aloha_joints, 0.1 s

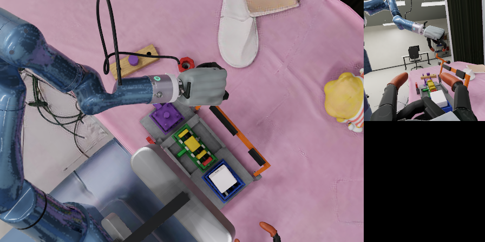R joints 15 -89 -10 -93 -89 85 71, 284 -171 208, 18 97 15, 97 -16 -17, 59, tips 29 92 127, 23 142 141, 4 69 73, -14 77 68, -33 79 67. L joints -80 -50 2 -120 29 42 64, 426 150 239, 22 30 -93, 65 -75 -9, 59, tips -17 84 129, -3 135 152, 7 71 81, 25 77 72, 45 80 77. Camera 223 -9 1374, 10 11 -99, 74 -67 0
[-1.395, -0.873, 0.036, -2.091, 0.508, 0.727, 1.109, 0.59, -0.017, 0.084, 0.129, -0.003, 0.135, 0.152, 0.007, 0.071, 0.081, 0.025, 0.077, 0.072, 0.045, 0.080, 0.077, 0.254, -1.549, -0.175, -1.630, -1.550, 1.490, 1.246, 0.57, 0.029, 0.092, 0.127, 0.023, 0.142, 0.141, 0.004, 0.069, 0.073, -0.014, 0.077, 0.068, -0.033, 0.079, 0.067]

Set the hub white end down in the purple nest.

[-1.314, -0.859, 0.019, -2.012, 0.548, 0.669, 1.018, 0.59, -0.017, 0.084, 0.129, -0.003, 0.134, 0.152, 0.007, 0.071, 0.081, 0.025, 0.077, 0.072, 0.045, 0.080, 0.077, 0.254, -1.549, -0.175, -1.630, -1.550, 1.490, 1.246, 0.64, 0.029, 0.092, 0.127, 0.023, 0.141, 0.141, 0.004, 0.069, 0.073, -0.014, 0.077, 0.067, -0.033, 0.079, 0.067]
